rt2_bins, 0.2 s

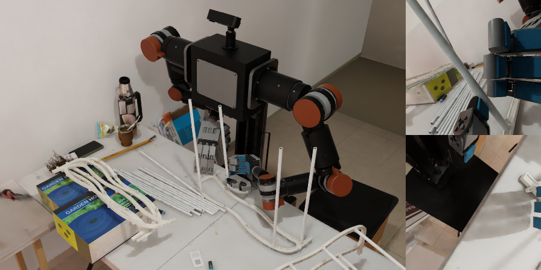R 43 -25 41, -23 -8 -97, -97 8 22, 142, tips -102 -34 149, -166 -203 125, -134 -219 125, -105 -236 124. L 203 164 101, 73 -68 -6, -68 -73 8, 0, tips -98 74 130, -84 90 117, -48 87 88, -24 101 77. Camera 1417 1106 1380, -62 -55 -56, -67 75 0

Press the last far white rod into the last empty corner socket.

0 128 128 128 128 128 128 0 128 128 128 128 128 128 128 128 128 128 128 128 128 119 121 127 132 130 255 128 128 128 128 128 128 128 128 128 128 128 128
